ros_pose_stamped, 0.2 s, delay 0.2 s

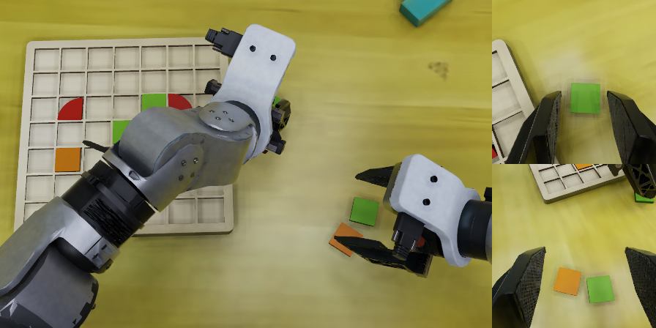R 262 -119 63, 29 79 -55, 94 -35 -1, 59. L 390 -38 26, 57 -28 -77, -42 -91 2, 34. Camera 100 -19 705, 31 0 -95, 1 -100 0
right_pose: {position: {x: 0.2618, y: -0.1193, z: 0.0632}, orientation: {x: -0.725, y: -0.498, z: -0.388, w: 0.276}}
right_gripper: {position: 0.0588}
left_pose: {position: {x: 0.3902, y: -0.0380, z: 0.0263}, orientation: {x: 0.920, y: -0.198, z: 0.328, w: 0.081}}
left_gripper: {position: 0.0343}

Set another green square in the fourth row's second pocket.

right_pose: {position: {x: 0.2648, y: -0.1193, z: 0.0676}, orientation: {x: -0.722, y: -0.500, z: -0.393, w: 0.274}}
right_gripper: {position: 0.0591}
left_pose: {position: {x: 0.3927, y: -0.0430, z: 0.0290}, orientation: {x: 0.916, y: -0.207, z: 0.335, w: 0.078}}
left_gripper: {position: 0.0340}
